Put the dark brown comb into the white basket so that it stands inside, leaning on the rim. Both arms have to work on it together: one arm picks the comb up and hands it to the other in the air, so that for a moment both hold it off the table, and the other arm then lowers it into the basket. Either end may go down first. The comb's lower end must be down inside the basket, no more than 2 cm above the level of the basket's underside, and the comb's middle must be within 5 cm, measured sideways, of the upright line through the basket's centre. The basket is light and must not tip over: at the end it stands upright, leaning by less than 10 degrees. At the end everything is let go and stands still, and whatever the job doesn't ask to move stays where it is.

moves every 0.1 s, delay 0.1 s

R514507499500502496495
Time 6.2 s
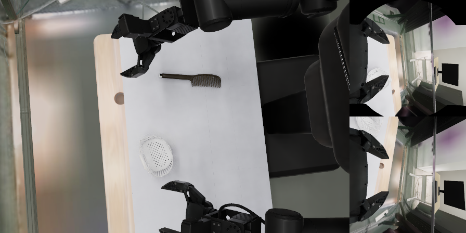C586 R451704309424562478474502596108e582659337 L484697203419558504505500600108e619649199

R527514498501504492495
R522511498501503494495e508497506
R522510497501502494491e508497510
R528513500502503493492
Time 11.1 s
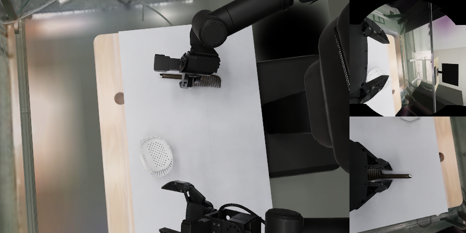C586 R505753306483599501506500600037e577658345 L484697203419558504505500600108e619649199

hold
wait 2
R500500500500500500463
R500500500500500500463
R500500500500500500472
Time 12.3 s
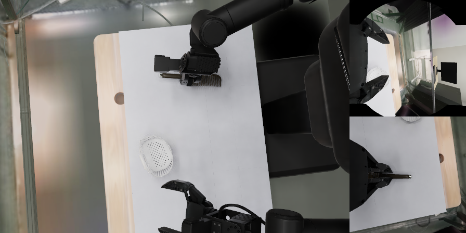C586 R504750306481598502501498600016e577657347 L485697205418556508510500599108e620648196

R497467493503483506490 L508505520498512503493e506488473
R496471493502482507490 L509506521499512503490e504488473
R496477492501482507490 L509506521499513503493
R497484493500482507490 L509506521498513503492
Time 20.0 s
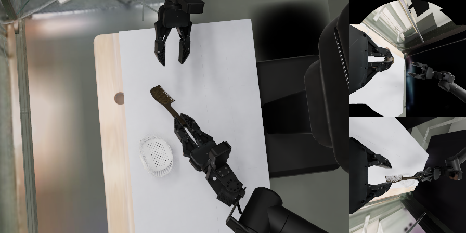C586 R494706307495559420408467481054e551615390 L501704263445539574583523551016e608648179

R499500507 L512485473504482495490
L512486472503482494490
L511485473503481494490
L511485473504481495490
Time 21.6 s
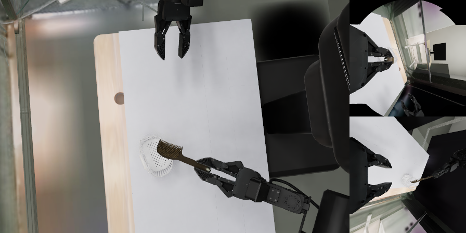C586 R494706309495560420408467481054e551614391 L514693231416547527531501595016e642625192

L503498493501495499490
L503498494501496499490
L501499497
L499499498
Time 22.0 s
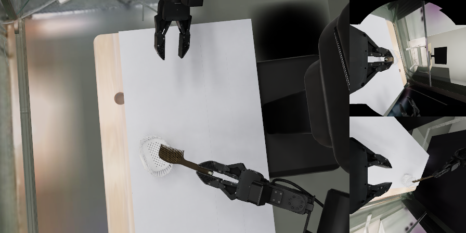C586 R494706309495560420408467481054e551614391 L515692229415548523526499597016e643624193

L499498500
L499498500
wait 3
L494509500
L489520501
L484529502
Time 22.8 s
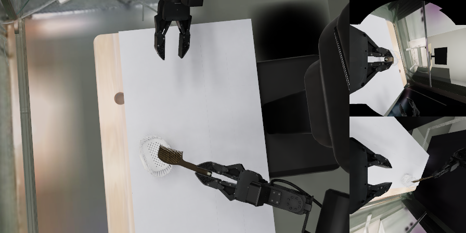C586 R494706309495560420408467481054e551614391 L513696229415548523526500597016e641627194

L482531502
L487520501
L488518501e485516494
L488520502500500501490e483516493
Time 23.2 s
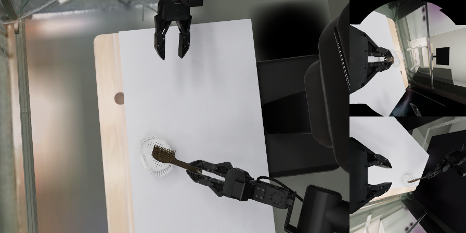C586 R494706309495560420408467481054e551614391 L507705229415548523525499597016e635635195

L489521502
L491517502
L493514501
L494512502
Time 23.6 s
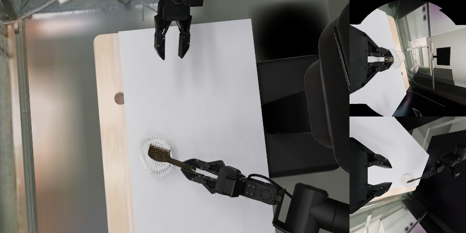C586 R494706309495560420408467481054e551614391 L504712229415547522525500597016e631639194

L496510502
L497508502e492505493
L497507501e492504492
L497507502
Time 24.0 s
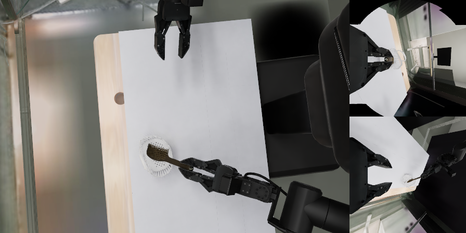C586 R494706309495560420408467481054e551614391 L503716229415547522525500597016e628642194

L497507502
L498506501
L499503501
L499501501
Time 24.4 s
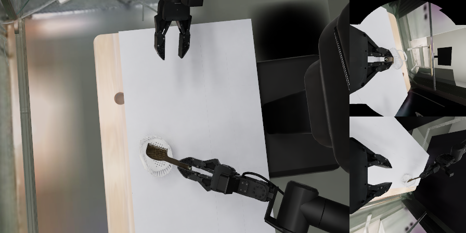C586 R494706309495560420408467481054e551614391 L502718230415547522525500597016e627643193

hold
hold
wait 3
L500500500500500500540
L501499500500500500540
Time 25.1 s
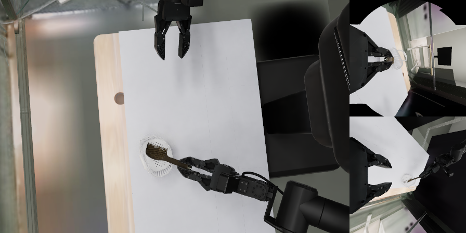C586 R494706309495560420408467481054e551614391 L502718230415547523526500597020e627643193

L502498499500500500534
L503497499500500500516
L511487497500500500505
L518477494
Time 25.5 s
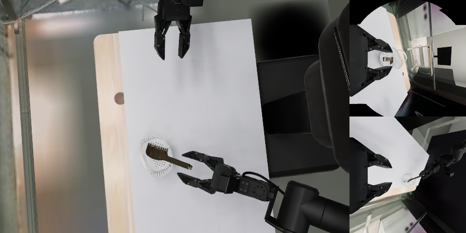C586 R494706309495560420408467481054e551614391 L503715230415547523526500597054e629640192

L524470493
L527467492
L526469493
L524474494
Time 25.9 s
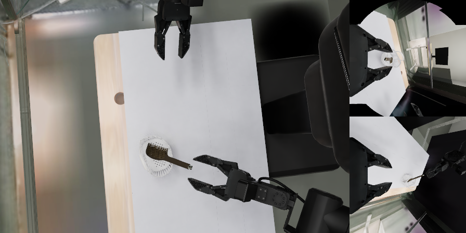C586 R494706309495560420408467481054e551614391 L512703227415547523526500597055e636631188

L514485496
L506495498
hold
hold
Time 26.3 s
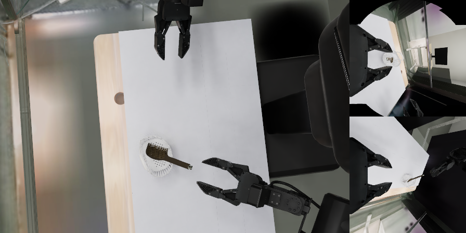C586 R494706309495560420408467481054e551614391 L516699227415547523526500597055e640625187

hold
hold
hold
hold
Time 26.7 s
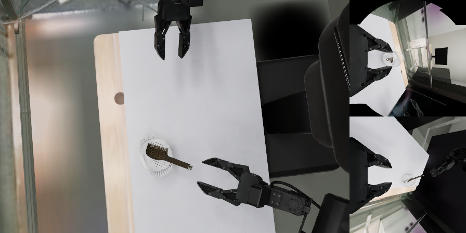C586 R494706309495560420408467481054e551614391 L516699226415547523526500597055e640625187

hold
hold
hold
hold
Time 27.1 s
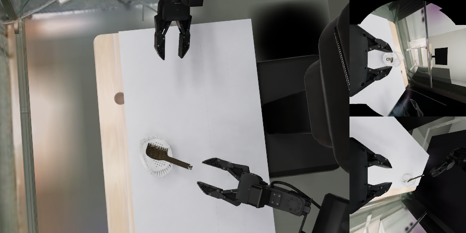C586 R494706309495560420408467481054e551614391 L516699226415547523526500597055e640625187

hold
hold
hold
hold
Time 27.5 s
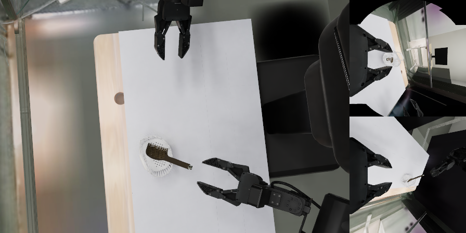C586 R494706309495560420408467481054e551614391 L516699226415547523526500597055e640625187

done
